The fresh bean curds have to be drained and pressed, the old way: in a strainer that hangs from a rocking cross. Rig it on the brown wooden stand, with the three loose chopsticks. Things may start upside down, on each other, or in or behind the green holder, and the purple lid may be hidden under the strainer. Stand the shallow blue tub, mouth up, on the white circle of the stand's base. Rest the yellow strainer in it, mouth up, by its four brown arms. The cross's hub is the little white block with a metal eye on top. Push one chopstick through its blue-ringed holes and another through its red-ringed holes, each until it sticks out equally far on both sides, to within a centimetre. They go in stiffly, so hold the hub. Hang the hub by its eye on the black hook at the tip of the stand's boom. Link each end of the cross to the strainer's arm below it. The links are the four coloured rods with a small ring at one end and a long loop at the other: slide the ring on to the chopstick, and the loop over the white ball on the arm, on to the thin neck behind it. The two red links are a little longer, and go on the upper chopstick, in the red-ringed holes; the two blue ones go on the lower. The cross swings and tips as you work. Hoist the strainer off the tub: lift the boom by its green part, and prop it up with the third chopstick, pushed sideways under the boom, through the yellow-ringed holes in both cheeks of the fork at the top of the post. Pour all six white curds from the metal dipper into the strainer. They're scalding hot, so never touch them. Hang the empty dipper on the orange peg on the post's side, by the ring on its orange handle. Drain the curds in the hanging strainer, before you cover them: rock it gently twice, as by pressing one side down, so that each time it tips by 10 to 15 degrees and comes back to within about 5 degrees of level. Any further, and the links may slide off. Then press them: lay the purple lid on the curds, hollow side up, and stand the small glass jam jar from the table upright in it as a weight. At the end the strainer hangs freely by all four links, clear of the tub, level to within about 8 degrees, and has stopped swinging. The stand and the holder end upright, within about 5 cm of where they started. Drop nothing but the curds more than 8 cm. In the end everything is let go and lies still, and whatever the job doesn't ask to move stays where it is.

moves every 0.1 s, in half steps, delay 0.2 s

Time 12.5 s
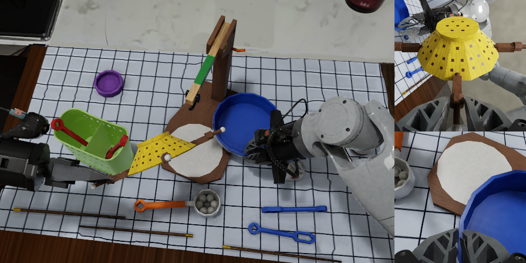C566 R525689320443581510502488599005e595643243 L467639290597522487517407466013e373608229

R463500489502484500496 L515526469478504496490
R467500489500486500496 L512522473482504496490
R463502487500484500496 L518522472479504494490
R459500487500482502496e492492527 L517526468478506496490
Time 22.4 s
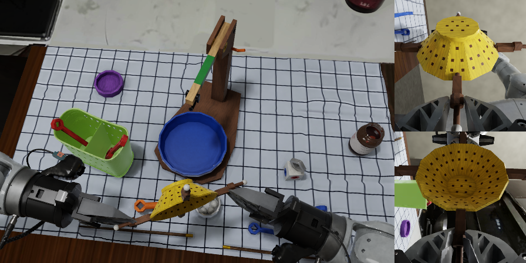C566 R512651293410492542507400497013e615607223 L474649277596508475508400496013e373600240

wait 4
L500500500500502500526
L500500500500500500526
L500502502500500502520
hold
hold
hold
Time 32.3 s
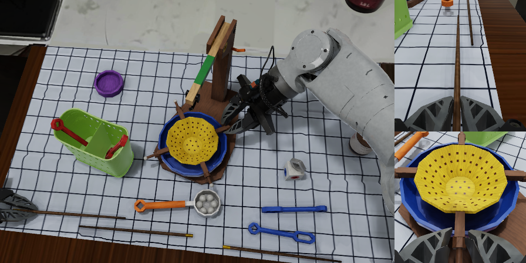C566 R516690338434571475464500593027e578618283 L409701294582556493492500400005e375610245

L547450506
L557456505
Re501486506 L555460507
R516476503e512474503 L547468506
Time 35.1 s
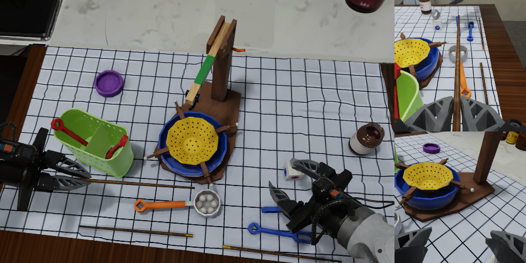C566 R542674305452550572579489561059e615593213 L448668301583556493492500400005e373592240

R517540483499538510500
R517544489499538510500
R517550491499536510500
R520548494499534508500
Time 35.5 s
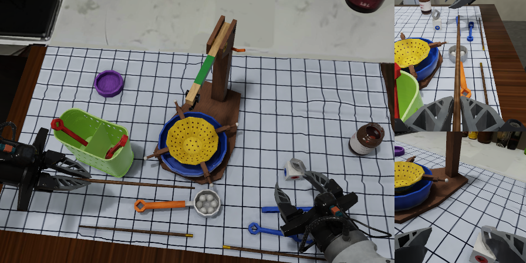C566 R547679304471545584593492536059e615597218 L448668301583556493492500400005e373592240

R516544495497528506500
R512538495497522506500
R507528493496514504500
R507524493496512502500e494524504
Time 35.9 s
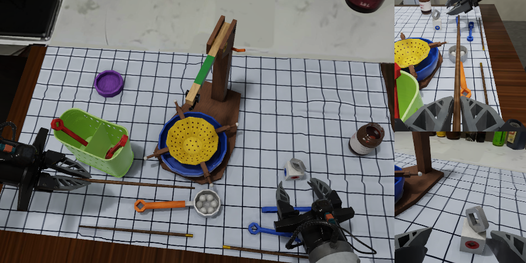C566 R551686305489542590599497514059e615606227 L448668301583556493492500400005e373592240

R512524495498514502500e494526504
R511526491496514502500
R509524491496510502500
R508520495498510502500
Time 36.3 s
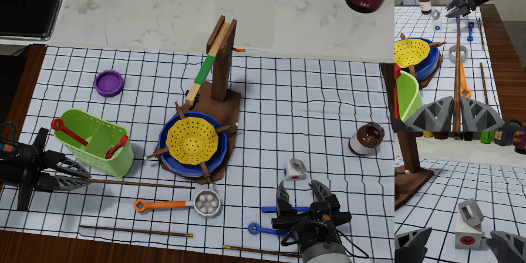C566 R552689305496541591600498506059e614611229 L448668301583556493492500400005e373592240

R510520495498512502500
R508520495498510502500
R507516493496508502500
R505512494496504500500
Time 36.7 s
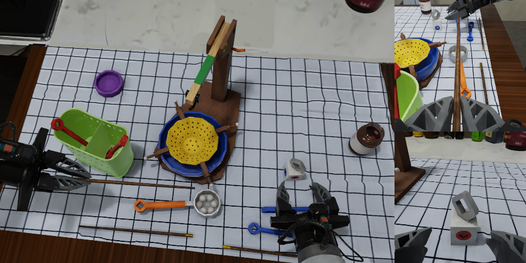C566 R553691306501541591600500499059e613615232 L448668301583556493492500400005e373592240

R503510494
R503510494
R505510494
R505510494
R503506494
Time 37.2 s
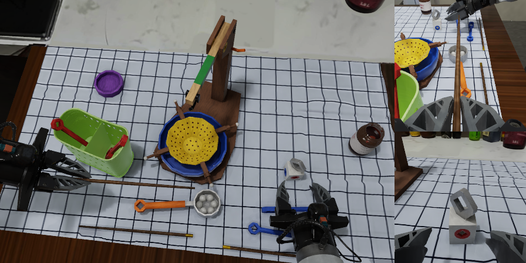C566 R554692306502541591600500498059e612616232 L448668301583556493492500400005e373592240

R502504496
hold
hold
hold
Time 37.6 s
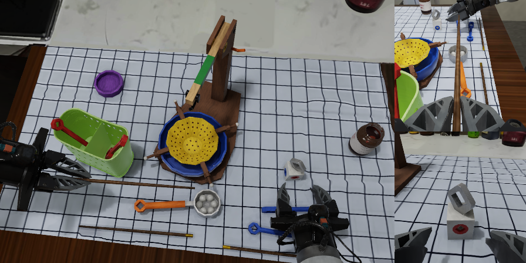C566 R554693305503542591600500497059e612616232 L448668301583556493492500400005e373592240

hold
R500508520500498500500
R501516536500496500500
R503508530
R502506526502496500500
R500510526
R502506528502496500500
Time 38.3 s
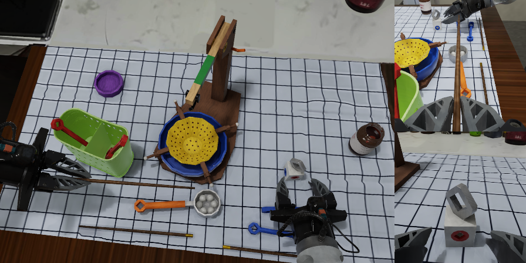C566 R554696310501543591600500499059e612617234 L448668301583556493492500400005e373592240

R500506522
R503502512
R499502510
R499504512
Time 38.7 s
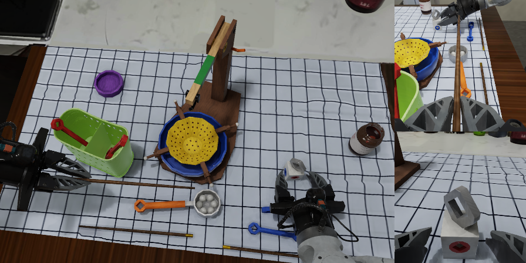C566 R555698314499542591600500501059e612617236 L448668301583556493492500400005e373592240

R499502512
R499502510
R499504512
R499504512
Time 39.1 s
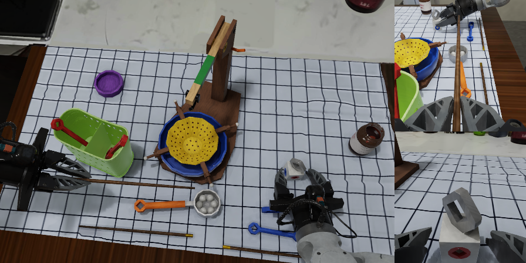C566 R555698316499542591600500501059e611618236 L448668301583556493492500400005e373592240

R501500508
hold
R500500502500498500460
R500500500500498500460
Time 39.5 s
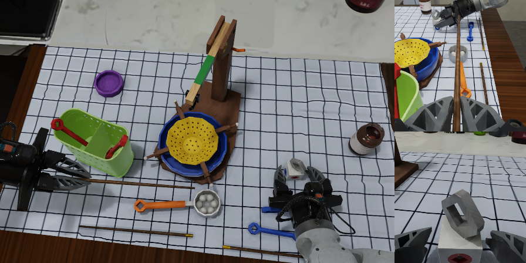C566 R554699317499542591600500501059e611619237 L448668301583556493492500400005e373592240

R504500500500500498460
R502500500500500498467
R500500500500500500467
R500500500500500500467
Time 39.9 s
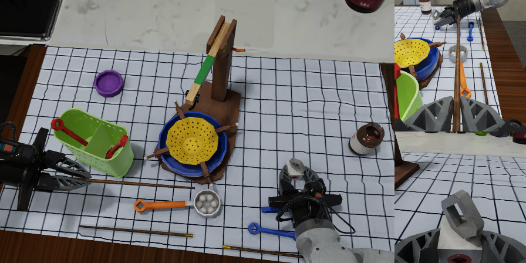C566 R554699317498542591600500502034e611618237 L448668301583556493492500400005e373593240

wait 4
R498470500498500500490 L507500511
R496440498496500500490 L516500523
R492422505498500502490 L516498529
R480442500484502501490 L521498534
R468458497472502502490 L523498540
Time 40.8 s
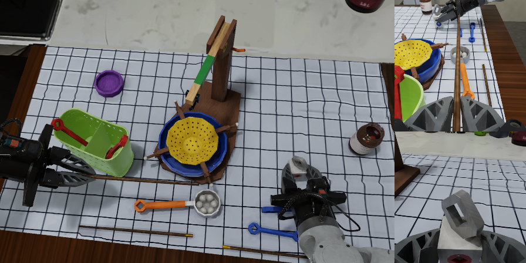C566 R554692317499545589600500502034e612615235 L450668304583556493491500400005e373596241

R456458500472502504490 L514496527
R458462502472502502490 L503496512
R452464502470500503490 L498500504
R454460506470500503490
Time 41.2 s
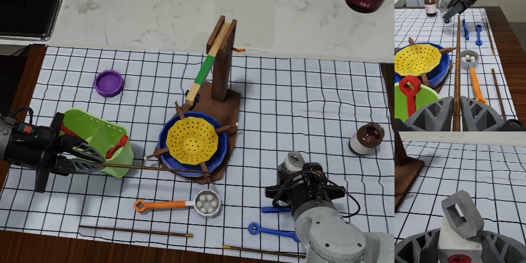C566 R549686314501564577600500498034e613610236 L454668309583556493491500400005e373603244

R455458508472500504490
R455458510474502504490e479516556
R457460510472502502490e473518564
R455462510470502503490
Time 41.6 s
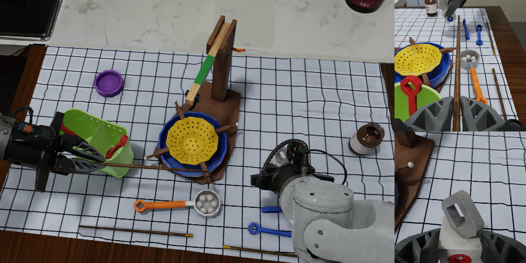C566 R542681312501582558600501496034e611611245 L454668309583556493491500400005e373603245

R455460510472502502490
R453460508472502502490
R448460504470502503490
R442460501470502503490e453438584
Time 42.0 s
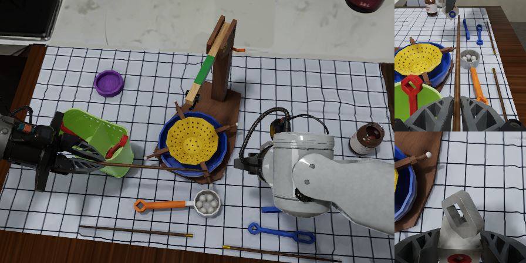C566 R533675311502594535600501493034e605612259 L454668309583556493492500400005e373603245

R446468503480500500490e454434572
R456476508490500497490
R462484501490500499490
R478492500
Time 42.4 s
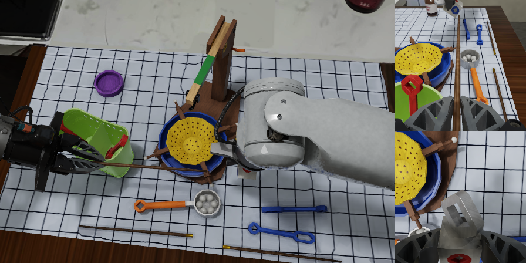C566 R522669310501599515600501492034e596604273 L454668309583556493492500400005e373603245

R482496502e485466517
R480498498498500500490e481460518
R482494500
R484496501
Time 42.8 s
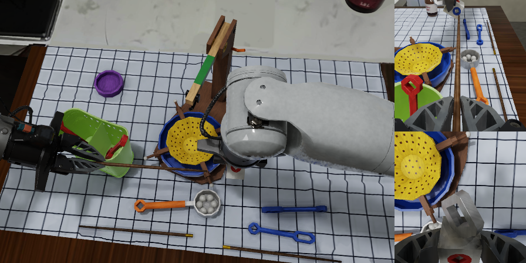C566 R517668309500599511600501491034e592600278 L454668309583556493492500400005e373603245

R486498497498500498490
R488500497e485470511
R486498501e487464511
R490496503500500498490
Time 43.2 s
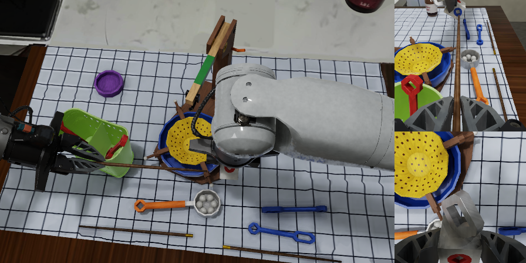C566 R514668308501600509600500491034e589597280 L454668309583556493492500400005e373603245

R490498501
R494500501
hold
hold
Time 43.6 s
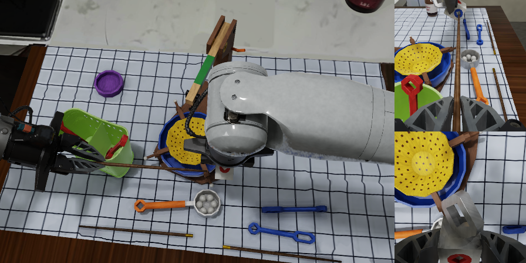C566 R512667308501600509600500491034e587593282 L454668309583556493492500400005e373603245

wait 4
R492500499500500502490
R486498499500500504490
R484498499
R484500501
R486500501
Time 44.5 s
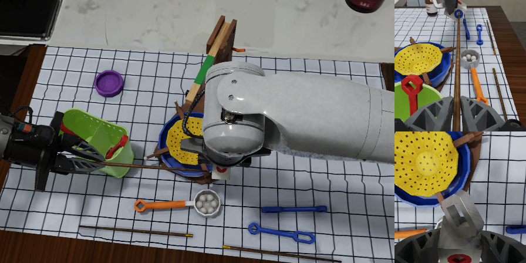C566 R510667308500600509600501491034e586593283 L454668309583556493492500400005e373603245

R488500499e491486507
R486500499e491484507
R488500503
R492500503
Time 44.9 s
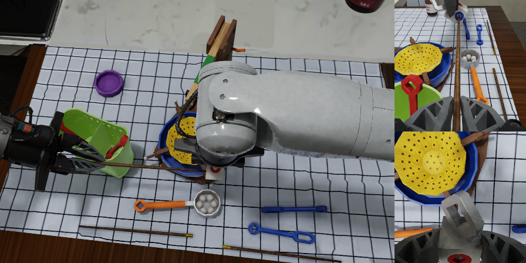C566 R508667308499600509600502491034e584592284 L454668309583556493492500400005e373603245

hold
hold
hold
hold
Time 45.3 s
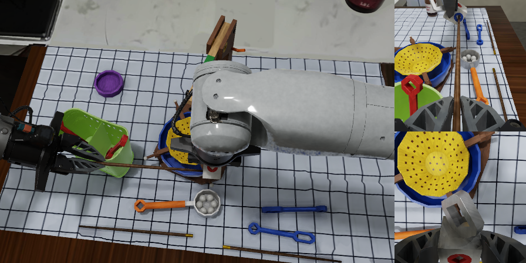C566 R506667309499600509600501491034e582591285 L454668309583556493492500400005e374603245

L510500499500502498496
L520502498
L526500498
L530498497
L542498496
L554498493
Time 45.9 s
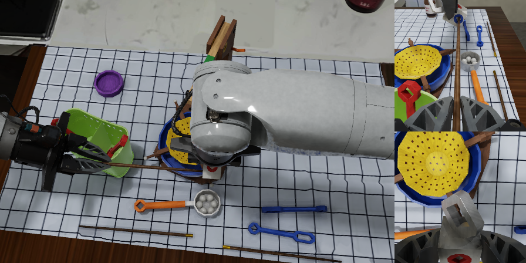C566 R506667309499600509600501491034e582591285 L457668309583556492491500400005e374605246

L559498491
L559498491
L558496493
L557496491
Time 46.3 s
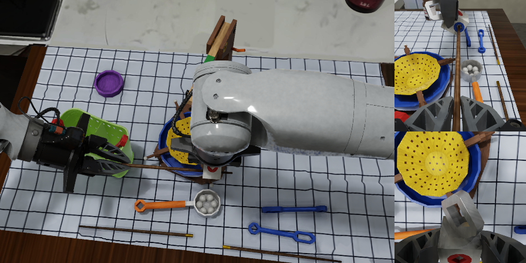C566 R507667309500600509600501491034e582591285 L467669309583556493491500400005e375610248

L553496491
L547496492
L538498493
L522498494
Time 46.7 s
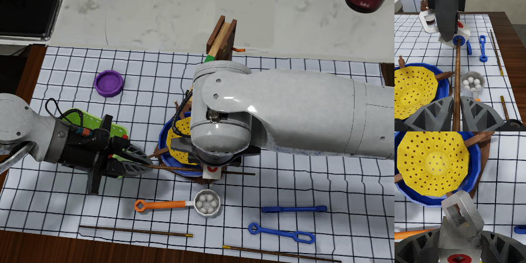C566 R507667309500600509600501491034e582591285 L478668308583556493491500400005e377615250

L518498494
L522500494
L522500494
L518500494
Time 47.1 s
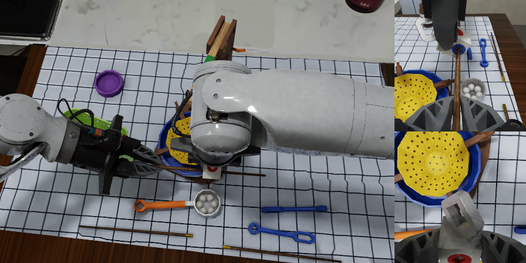C566 R506667309499600509600501491034e582591285 L482668308583555493491500400005e378618252

L514500495
L514500495
L516500495
L516500495
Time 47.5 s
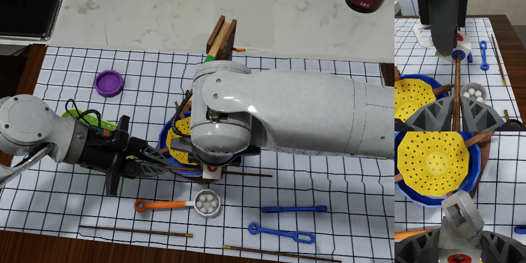C566 R506667309499600509600501491034e582591285 L485668307583555493491500400005e379620253

L510500495
L504500496
L504500496
L504500496
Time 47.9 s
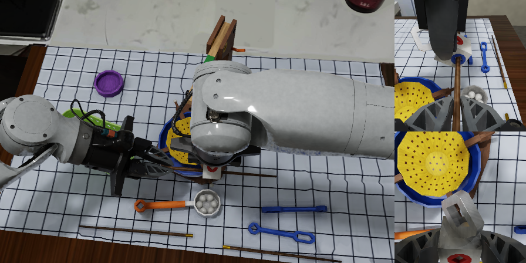C566 R506667309499600509600501491034e582591285 L487668307583555493491500400005e380622253

hold
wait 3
L500500500500500498526
L500500500500500498526
L498502500498500500518
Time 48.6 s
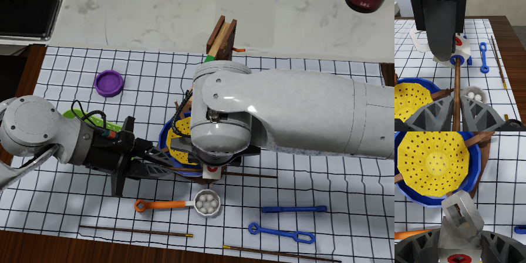C566 R506667309499600509600501491034e582591285 L488668307583555492491500400009e380622253

hold
hold
hold
hold
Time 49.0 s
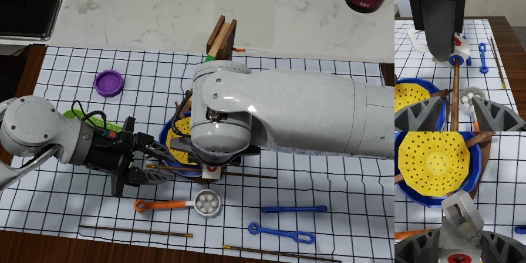C566 R506667309499600509600502491034e582591285 L487668307583555492491500400030e380621253

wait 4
L482476498
L464452497
L456444500
L484478473
L508510449
L522528434
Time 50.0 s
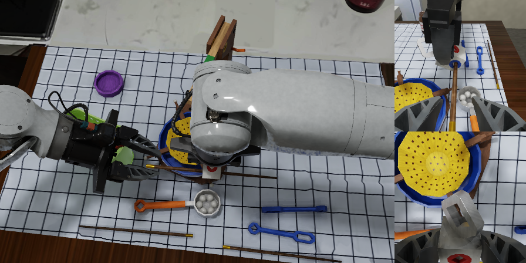C566 R506667309499600509600502491034e582591285 L481660306583555492491500400030e377614250

L525534436
L527536436
L529536437
L531536441
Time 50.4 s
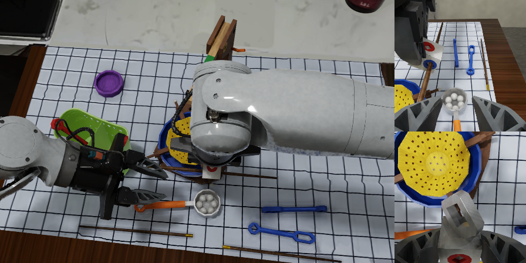C566 R506667309499600509600502491034e582591285 L485665295583555493491501400030e375611246

L533536443
L535538445
Re500490498 L538540449
Re500488498 L540542454498504500500
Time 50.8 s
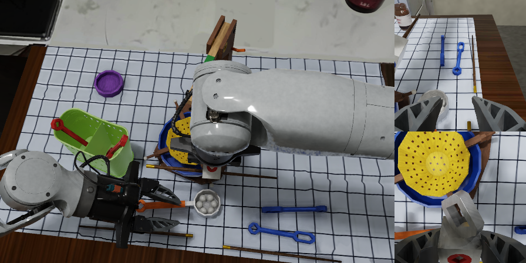C566 R506667309499600509600502491034e582591285 L491673285583555493491501400030e375613245

L543544458
R500492500507486507490 L543546468
R500484502511474515490 L544548472498502500500
R506478501513472517490 L545550482
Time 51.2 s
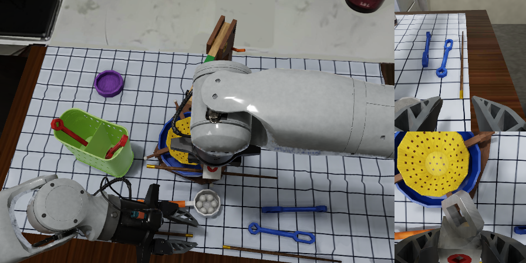C566 R506667309498599510600502493034e583590284 L500682277583555492489501401030e379623245

R506478501515474515490 L547550490498502500500
R504480500515472515490 L546552498498504502500
R504480500513472517490 L546550502
R504480500513474517490 L527528506
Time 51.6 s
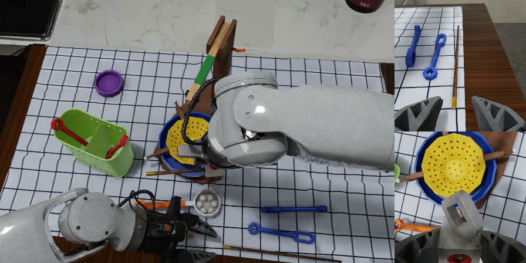C566 R506663309484597518598513515034e592590278 L509692274583555490487500401030e386636246

R504482500513474515490 L508510501
R504484498511472515490 L500502502
R506484497511472517490
R506486497513472517490
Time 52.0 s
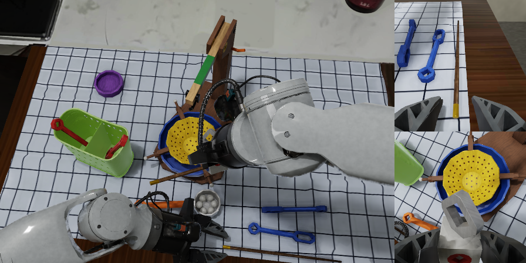C566 R506659310469592524590521538034e600592269 L514697274582556489487499401030e391642247

R504488498513472515490
R504492496511474515490
R504492498511474517490
R506494496511472515490
